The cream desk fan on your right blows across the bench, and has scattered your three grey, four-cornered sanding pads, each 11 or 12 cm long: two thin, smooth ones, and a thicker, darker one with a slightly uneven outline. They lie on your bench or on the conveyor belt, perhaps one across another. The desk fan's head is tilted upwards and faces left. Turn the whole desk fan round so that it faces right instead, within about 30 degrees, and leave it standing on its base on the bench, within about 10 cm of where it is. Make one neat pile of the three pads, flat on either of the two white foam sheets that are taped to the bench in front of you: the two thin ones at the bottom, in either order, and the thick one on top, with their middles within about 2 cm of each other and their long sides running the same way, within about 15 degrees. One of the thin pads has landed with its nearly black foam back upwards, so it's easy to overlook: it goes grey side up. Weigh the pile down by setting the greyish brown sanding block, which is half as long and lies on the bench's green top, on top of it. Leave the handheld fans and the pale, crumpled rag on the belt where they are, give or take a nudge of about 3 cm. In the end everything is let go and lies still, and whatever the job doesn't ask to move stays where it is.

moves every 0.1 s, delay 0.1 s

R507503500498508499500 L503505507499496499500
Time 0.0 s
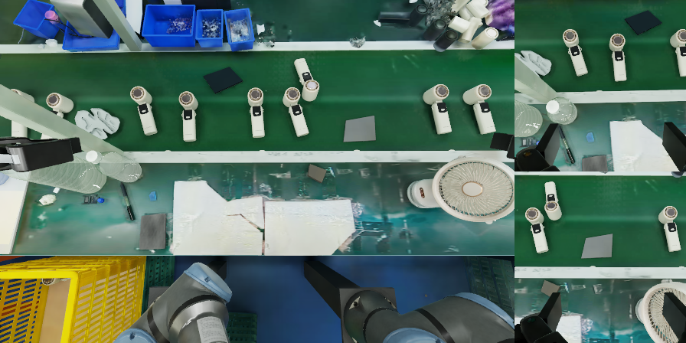C576 R593577282501587550600499500088 L422580282500588547600501499087

R514506499496516498500 L507511515499492498500
R528510499492532497500 L514522531497484496500
R536513499490542496500 L519529541497479495500
R542515499488548495500 L524536550496474493500
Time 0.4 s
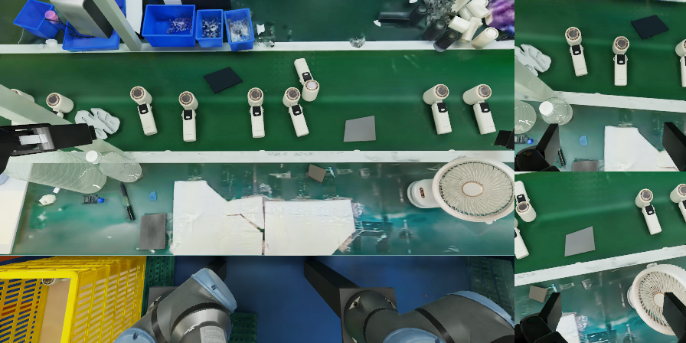C576 R602581281519590538594494466088 L426586291496589544599497516087

R541516498488548495500 L524538552496473493500
R541515498488548497500 L526540555495471492500
R541515498488548498500 L526540556495471493500
R541515498488548501500 L527540557495470493500
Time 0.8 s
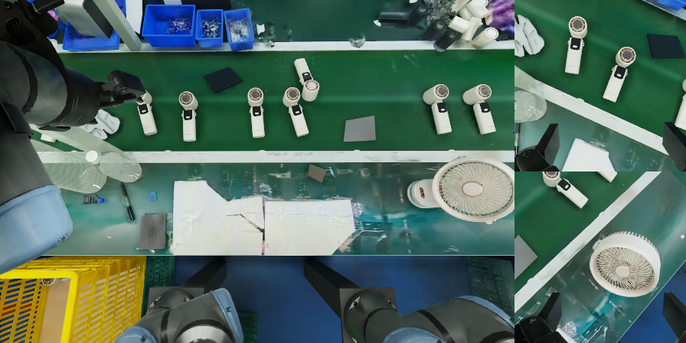C576 R615586280537593510563483424088 L434599308490592538588491546087

R540516497488549503500 L526540557495471493500
R539516497488549505500 L526540557495471492500
R539516498488548506500 L526541557496471492500
R538516499490548508500 L527541557496470493500
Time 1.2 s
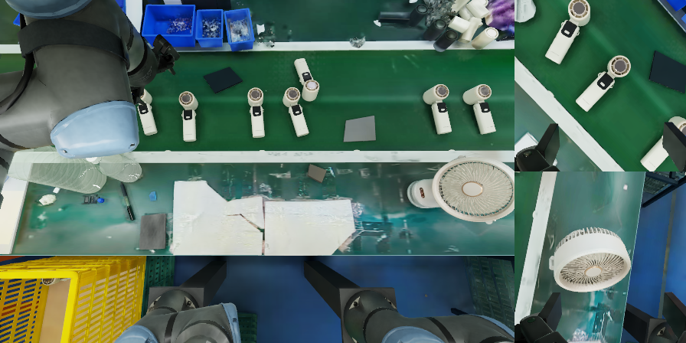C576 R631593279524592470502468405088 L445615332487596526560487579087

R538516499491548509500 L527541556495470493500
R538516499493548510500 L527541556495470493500
R538516499494548511500 L527541556495471492500
R538516500497548512500 L528541557495471492500
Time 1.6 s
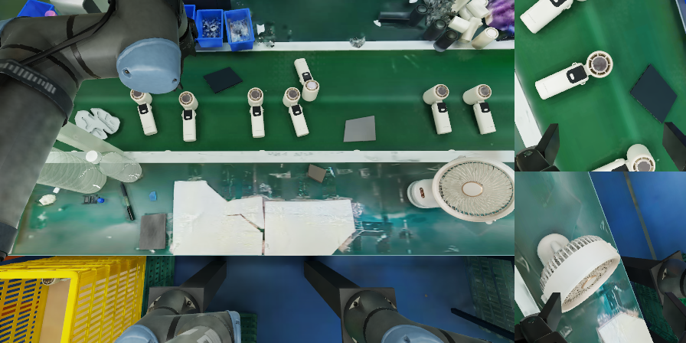C576 R645598279489589456452456424088 L455630352488598515525488596087

R538516501498549513500 L528541557495471492500
R536519501499548513500 L527541556495470493500
R534522500499548513500 L527542555495470493500
R513537498500539510500 L526547552495472493500
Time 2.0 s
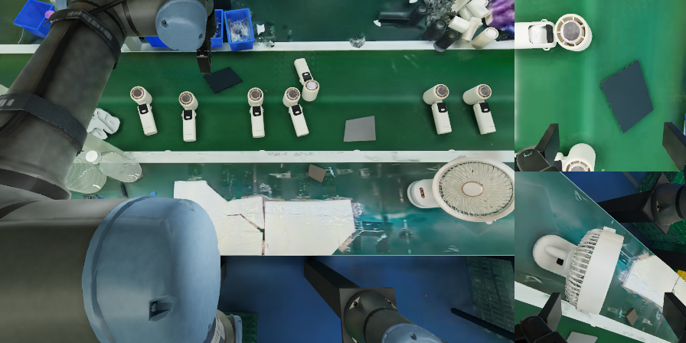C576 R658605279451583474425445464088 L465645373493600505486494599087

R494550495500530508500 L525551549496474493500
R481545494500514504500 L518561535497482495500
R484529495500506501500 L512568523498488497500
R490511498 L505556509499496499500
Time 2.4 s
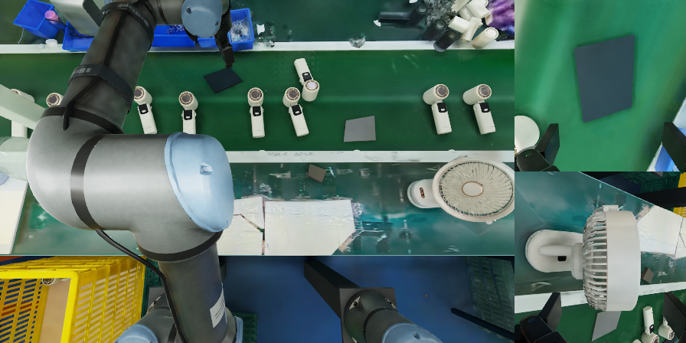C576 R655620277440579488422439484088 L472666387499600500461500592087

R496504500 L502541504
L500518500
L500509500
hold
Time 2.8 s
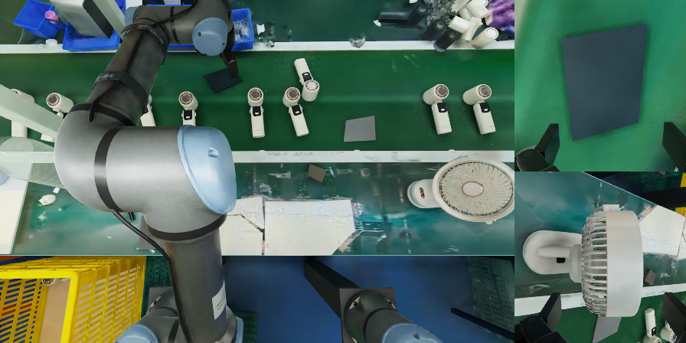C576 R654622277441580488422440485088 L472676388500600500460500592087

hold
R492510498
R485519496500499501500
R480525494
R482523496
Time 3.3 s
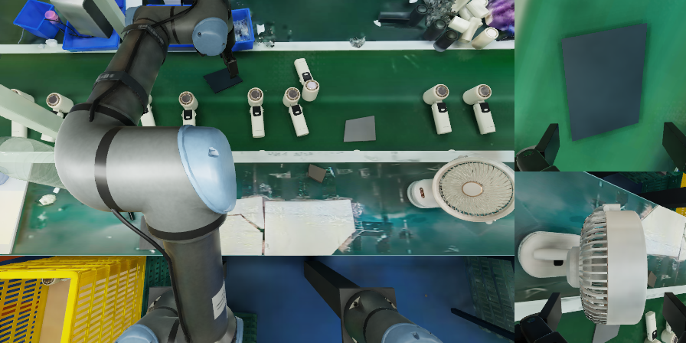C576 R650626276440579487422439484088 L473676388500600500460500592087

R484520496
R487517497
R491511498
R494508499
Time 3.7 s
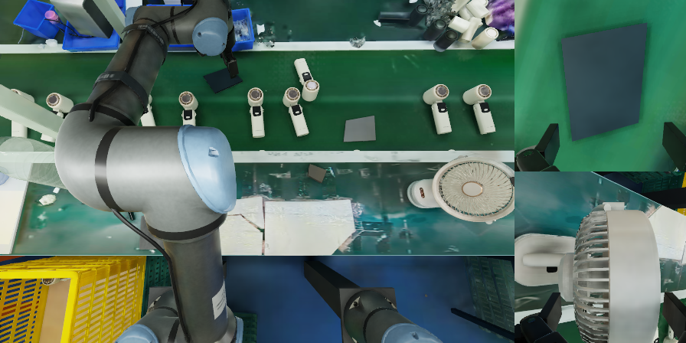C576 R644634275440579487423439484088 L473676388500600500460500592087

R497503500
hold
hold
hold
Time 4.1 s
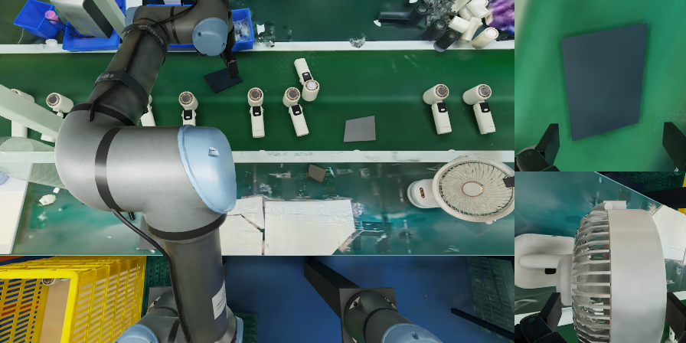C576 R644635275440579487422439484088 L473676388500600500460500592087

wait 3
R500500500500500500460
R500500500500500500460
R500500500500500500460
R501500499500500500460
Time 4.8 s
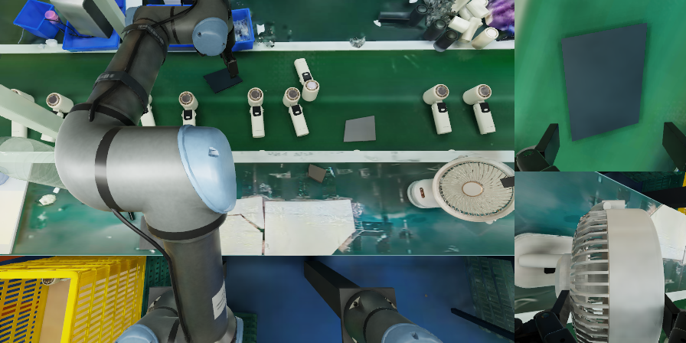C576 R643635275440579487422439484075 L473676388500600500460500592087

R501500499500500500460
R500500499500500500460
R500494500500499500490
R500489500500497500490
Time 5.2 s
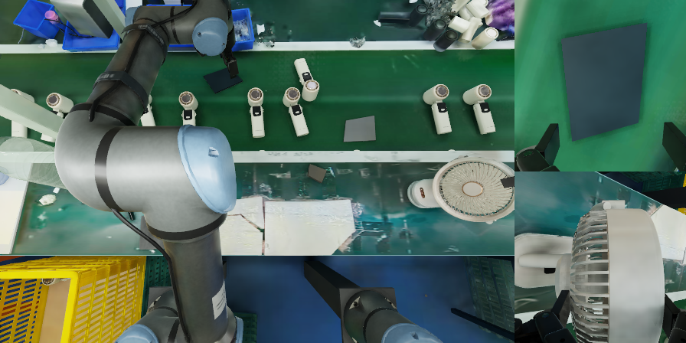C576 R644634275440579487422439484075 L473676388500600500460500592087

R500485502500484500490
R500486504500472500490
R499492506500463500490
R499497505500463500490
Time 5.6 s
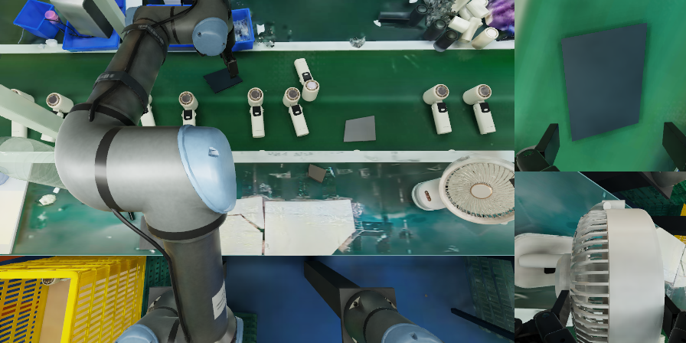C576 R644630276447579470430439462075 L473676388500600500460500592087

R498500505500462500490
R498500505500462500490
R497500504500462500490
R497500504500463500490
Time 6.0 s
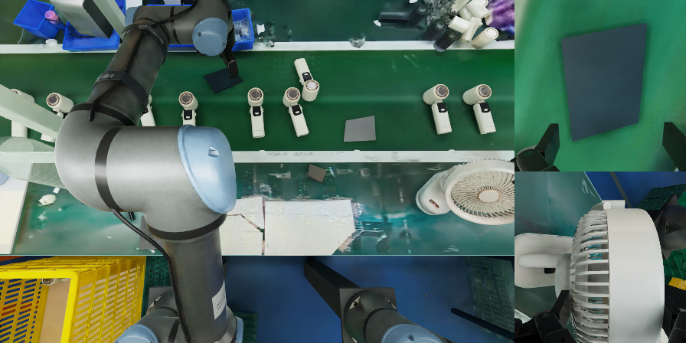C576 R643630277467579449456439434075 L473676388500600500460500592087

R497500503500463501490
R496499503500463501490
R496499502500462500490
R495499503500462500490
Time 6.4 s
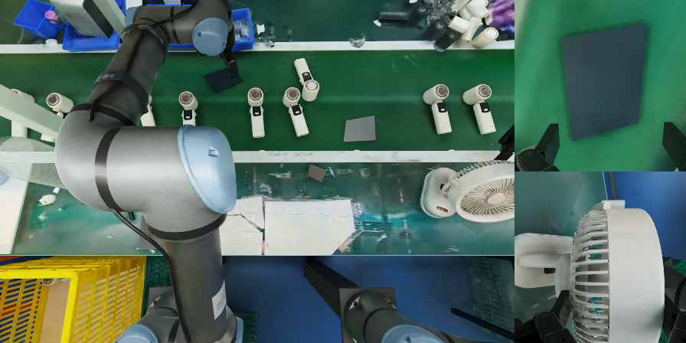C576 R642630278494579439492439421075 L473676388500600500460500592087

R495499501500463500490
R495499501500463500490
R496499500500463500490
R496499501500463500490
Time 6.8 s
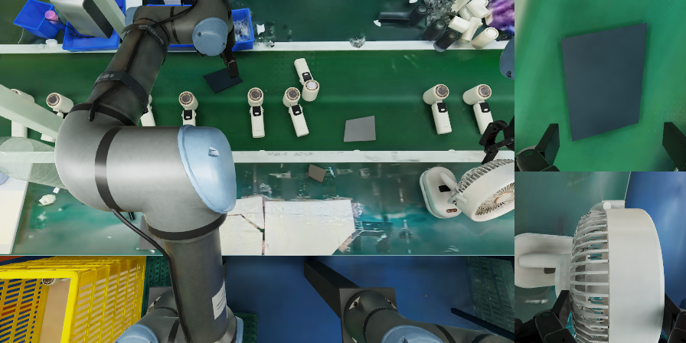C576 R641630278523579443529439426075 L473676388500600500460500592087

R495499500500463500490
R495499499500462500490
R496499498500462500490
R496499498500463500490
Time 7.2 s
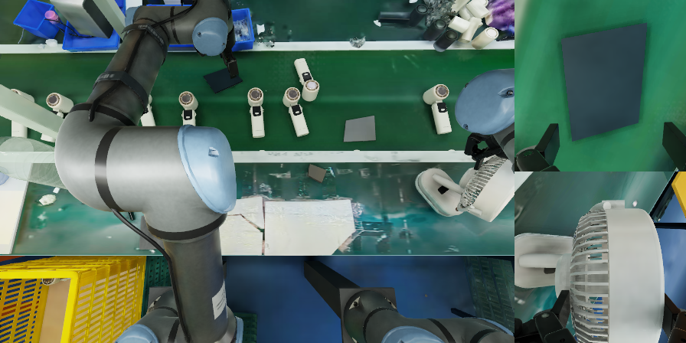C576 R639630278544579457557439445075 L473676388500600500460500592087

R496499498500463500490
R496499498500463500490
R497500497500462500490
R497500497500462500490
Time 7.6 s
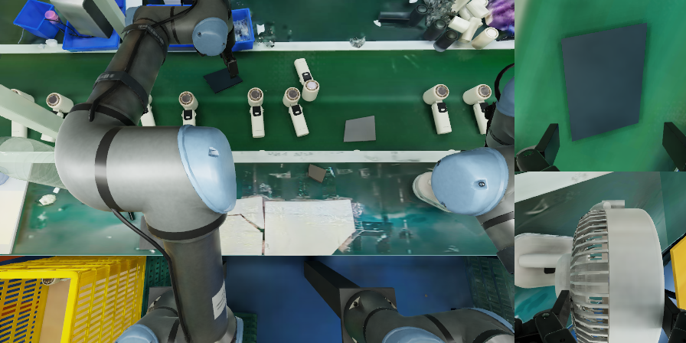C576 R638630277559579486577439482075 L473676388500600500460500592087

R498506498500471500490
R499511499500481500490
R500512500500492500490
R500508500500497500490
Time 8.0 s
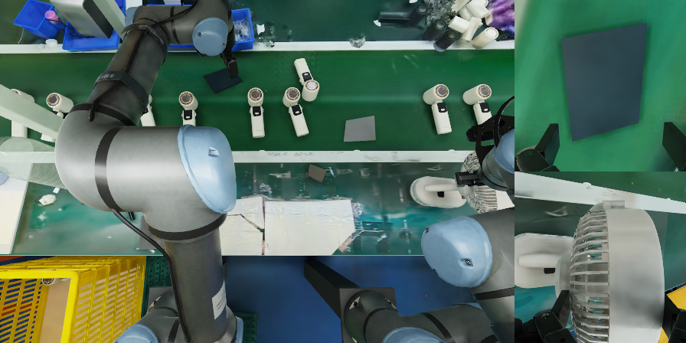C576 R638633276561579503579439505075 L473676388500600500460500592087

R500505500
R499504500
R499502500
hold
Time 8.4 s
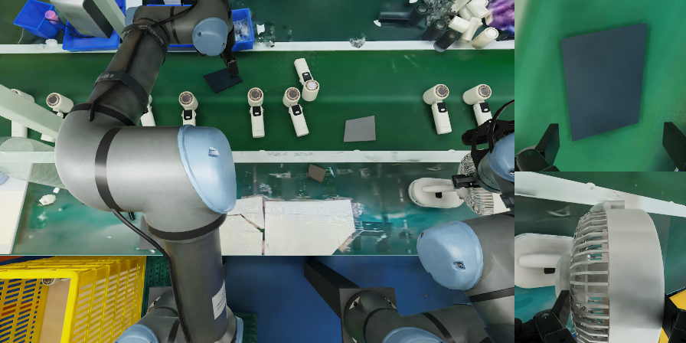C576 R638634276561579503579439504075 L473676388500600500460500592087

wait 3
L501509499
L501518498
L501525496
L502524496500499499500
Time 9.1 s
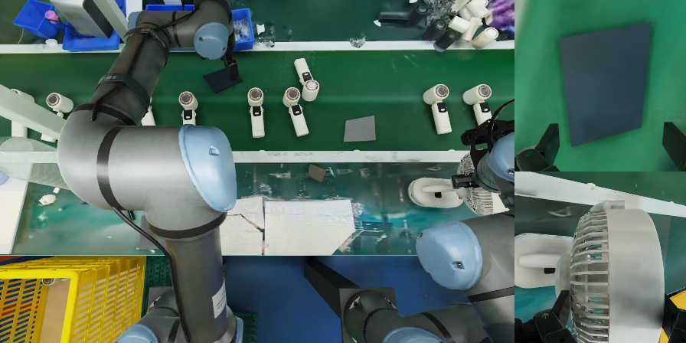C576 R637634276561579503579439504075 L473680388500600500460500592087

L502519497
L501514499
L500508500
L500506500
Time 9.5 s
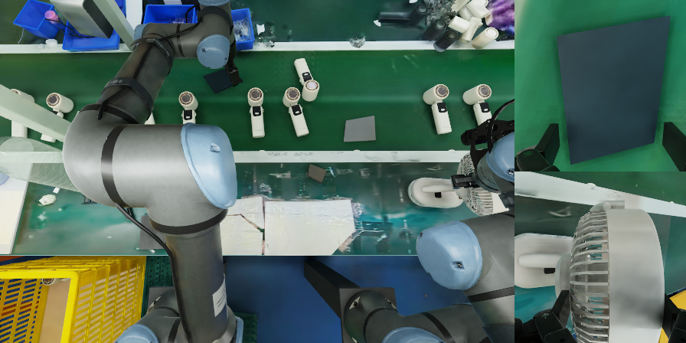C576 R637634276561579503579439504075 L473686387501600500459500591087

L500503500
hold
hold
hold
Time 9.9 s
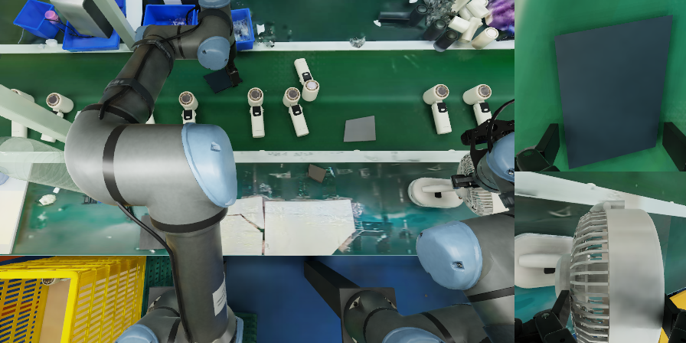C576 R637634276561579503579439504075 L473687387501600500459500591087

R500500500500500500514 L500501499500501500460
R500500500500500500514 L500502499500501501460
R500500500500500500514 L500501500500501501460
R500500500500500500510 L500500500500500500460
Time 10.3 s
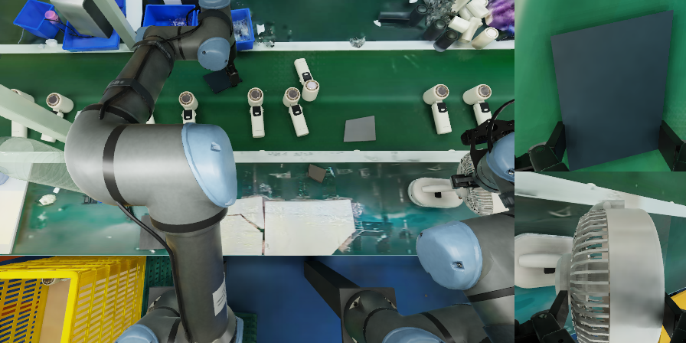C576 R637634276561579503579439504088 L473688387500600500460500592076

L501500500500500500460
L501500500500500500460
R493490500 L501493500
R485480499 L501486500
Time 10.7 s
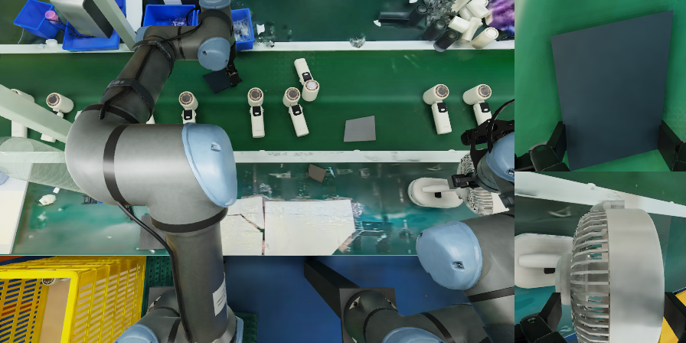C576 R637634276561579503579439504088 L473687387500600500460500592075

R468463499502501502500 L501460499
R457454498503503504500 L501437499500501499490
R447464501511512513500 L508427486496510494490
R444483503518521522500 L514432474491518489490
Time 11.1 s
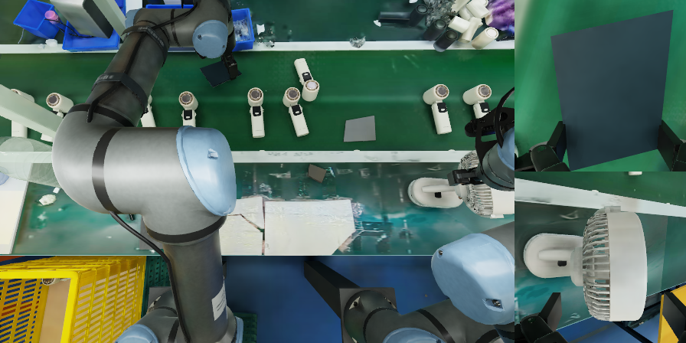C576 R623619276557582505582444498088 L474670385502600497463503593075

R447505505523527528500 L520443459485528483490
R452513506524528529500 L524451453483532480490
R456518507523527530500 L526460448482535477490
R457516508522527531500 L526463448482535477490
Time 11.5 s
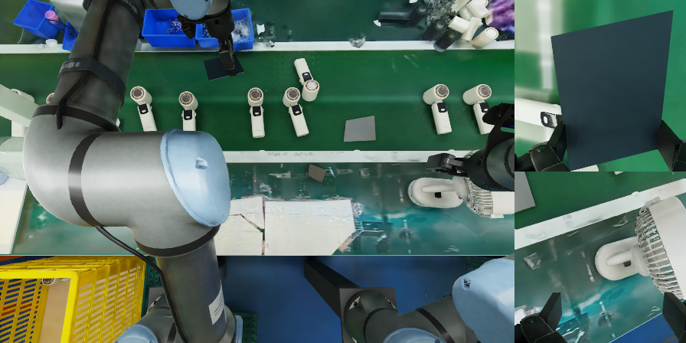C576 R604623279527595517588484455088 L482652368520594472504528596075

R454512509520526533500 L526465447483533474490
R453509509518526535500 L527466446484532471490
R452504510516523538500 L529466445486527467490
R452501510514522539500 L529466445487525464490
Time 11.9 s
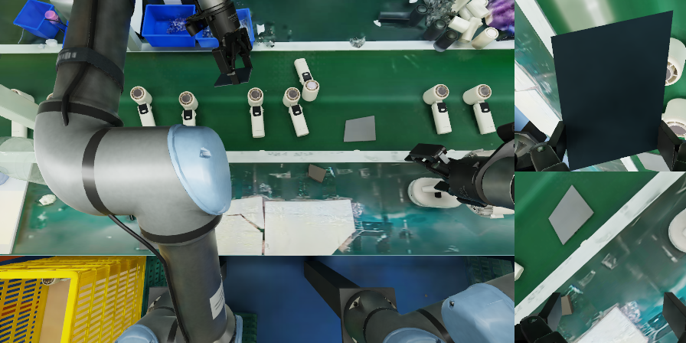C576 R589626282497594535569527433088 L490641351532578446547536580075

R451497509512519541500 L530467444489519460490
R449494507510517542500 L530467444491516458490
R452491504507512542500 L531468443493510457490
R454489502505509541500 L531467443495507456490
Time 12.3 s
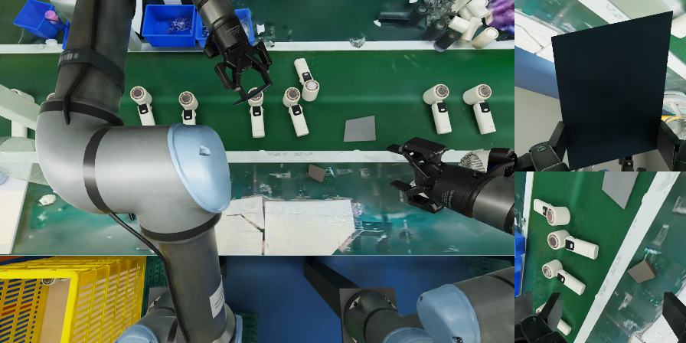C576 R568624286458572555521567429088 L503628327551543425580509559075

R459488499503505538500 L532470442497501456490
R461488497502503535500 L532472443499497456490
R465488494501499531500 L533475444502490459490
R467488492500497530500 L532478446503487461490
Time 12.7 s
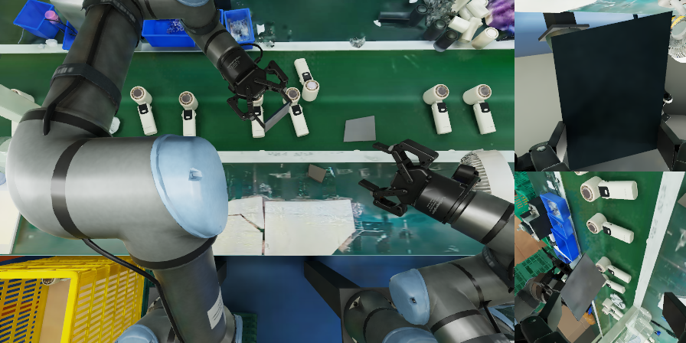C576 R553619285433544560485571431088 L515618306567507426571466562075

R466490492499494527500 L532481447505483467490
R463491494498493526500 L531483449506481470490
R467498502499495515500 L523487461506484479490
R473503509499498507500 L516491474504489486490
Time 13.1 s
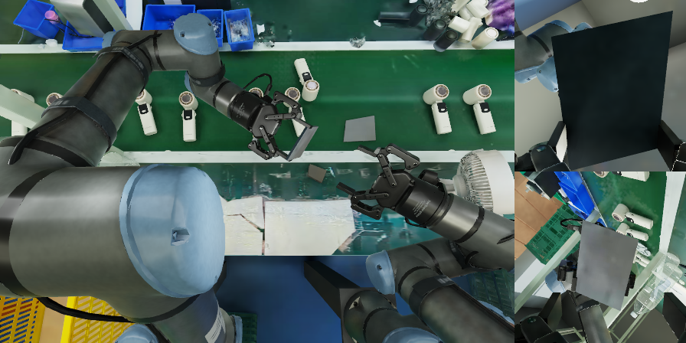C576 R540615283418521553469563429088 L526612288580482443537440571075

R487504509 L507495489502495494490
R495502504 L503497494501498497490
L500498499
hold
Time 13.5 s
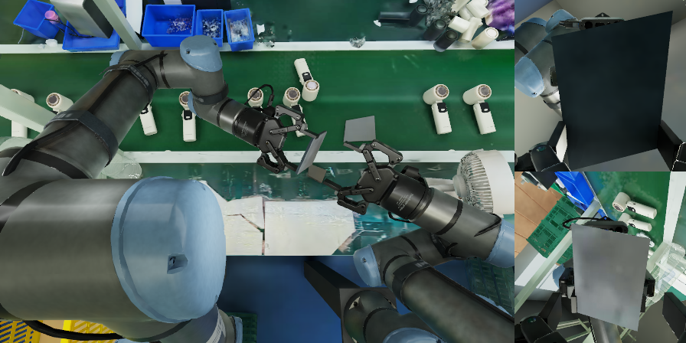C576 R536616286418521554469563428088 L527611285581478446531437572075

hold
hold
R492503506499499500500
R484506512498498500500
R478509516497498500500
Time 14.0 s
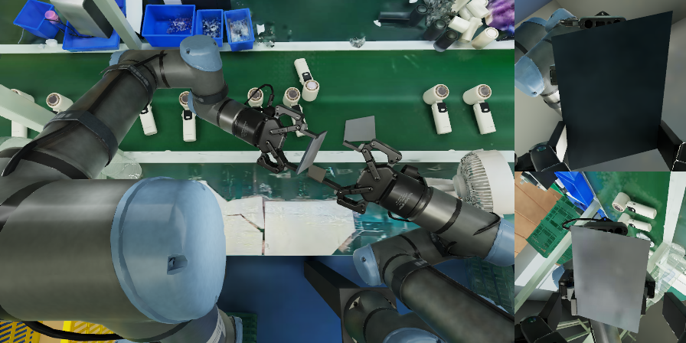C576 R535617287418521553469562428088 L527611285581479446531437571075

R479509516496498500500
R484507512
R489504508
R493502504
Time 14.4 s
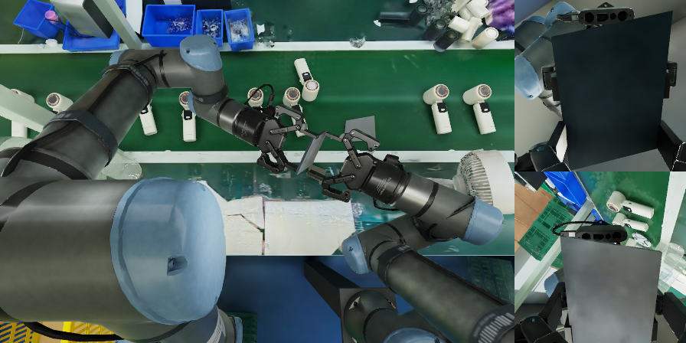C576 R528619292417523550471559425088 L527611285581479446531437571075

R495501503
R497500501
hold
hold
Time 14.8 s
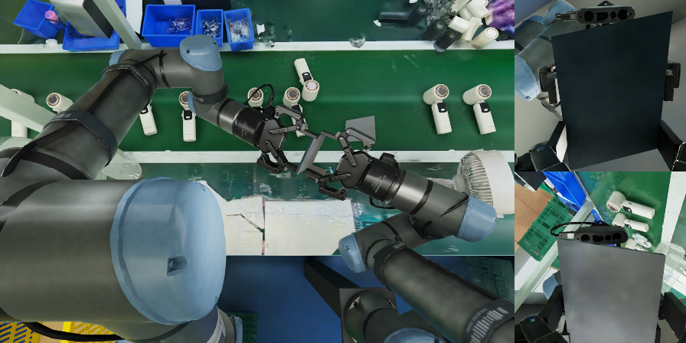C576 R527620293417523550471559425088 L527611285581479446531437571075

hold
hold
R500499500500500499460
R500498500500500499460
R500499500500500499460
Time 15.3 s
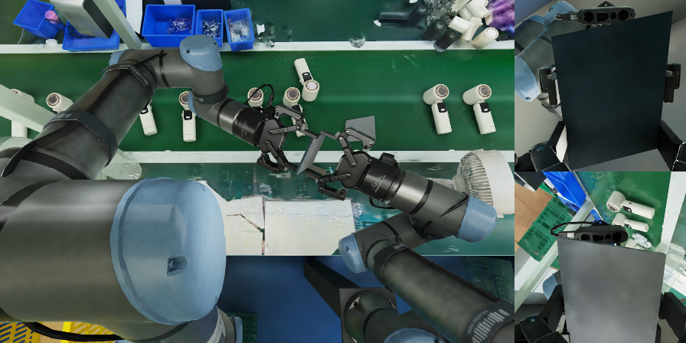C576 R527620293417524550471559425079 L527611285581479446531437571075

R499499500500500499460
R499500500500500500460
R499500499500499500460
hold
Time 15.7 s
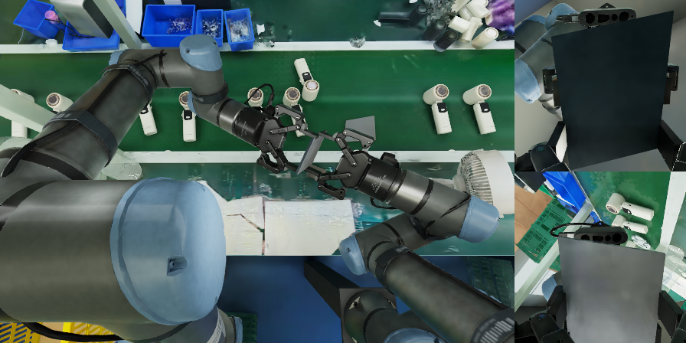C576 R527619293417524550472560425079 L527611285581479446531437571076

hold
hold
hold
L500501500500500501514
